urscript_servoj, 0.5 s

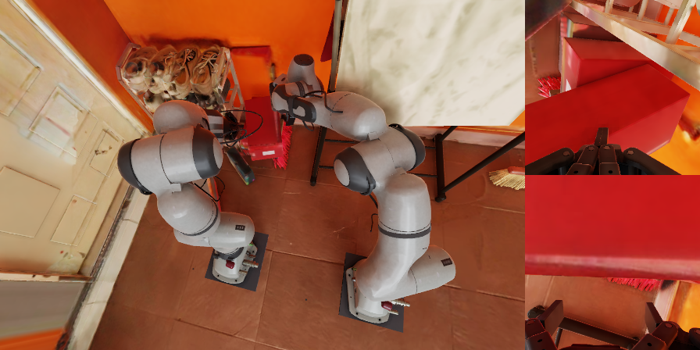R joints 28 39 8 -83 6 129 -79, 603 176 353, 2 22 -97, 94 31 10, 88. L joints 9 1 9 -145 -81 147 -11, 514 377 358, 56 -36 -74, 83 27 49, 0. Camera -106 -2 1326, 37 20 -91, 24 -96 -12
servoj([0.4934, 0.6789, 0.1453, -1.4504, 0.0967, 2.2590, -1.3771]) # right
rq_move(0) # right
servoj([0.1638, 0.0150, 0.1649, -2.5290, -1.4104, 2.5706, -0.1927]) # left
rq_move(255) # left

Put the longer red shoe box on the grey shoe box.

servoj([0.4995, 0.7011, 0.1424, -1.4471, 0.0963, 2.2782, -1.3759]) # right
rq_move(1) # right
servoj([0.1653, 0.0612, 0.1594, -2.5024, -1.4510, 2.5710, -0.1538]) # left
